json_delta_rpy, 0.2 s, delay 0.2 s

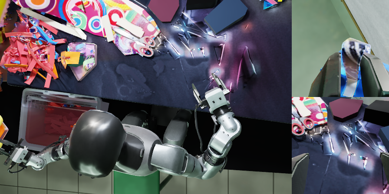R 236 -203 190, 75 57 -34, 60 -80 -1, 65. L -105 503 264, 46 70 55, 86 -19 -47, 15. Camera 181 -173 934, -4 21 -98, 16 -96 -21

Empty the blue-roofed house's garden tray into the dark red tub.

{"right": {"grip": 0.80}, "left": {"position": {"x": 12.5, "y": 2.5, "z": -1.1}, "rotation": {"roll": 3.5, "pitch": 5.6, "yaw": 4.9}, "grip": 0.00}}
